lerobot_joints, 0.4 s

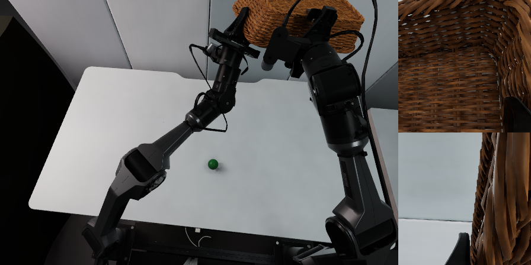R joints 28 99 -123 -34 53 -55, 470 -173 529, 96 0 -29, 29 -12 95, 74. L joints -42 128 -126 -32 -41 -100, 508 -46 534, 73 -27 63, -15 83 53, 12. Camera 14 16 886, 44 5 -90, 10 -99 0
{"right_j1.pos": 27.9, "right_j2.pos": 99.1, "right_j3.pos": -123.3, "right_j4.pos": -33.9, "right_j5.pos": 53.0, "right_j6.pos": -54.8, "right_grip.pos": 74, "left_j1.pos": -42.1, "left_j2.pos": 128.4, "left_j3.pos": -125.6, "left_j4.pos": -32.0, "left_j5.pos": -41.3, "left_j6.pos": -99.8, "left_grip.pos": 12}

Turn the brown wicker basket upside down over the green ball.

{"right_j1.pos": 29.3, "right_j2.pos": 98.9, "right_j3.pos": -123.2, "right_j4.pos": -33.1, "right_j5.pos": 52.4, "right_j6.pos": -54.5, "right_grip.pos": 55, "left_j1.pos": -42.4, "left_j2.pos": 127.9, "left_j3.pos": -126.1, "left_j4.pos": -31.1, "left_j5.pos": -41.5, "left_j6.pos": -98.4, "left_grip.pos": 5}
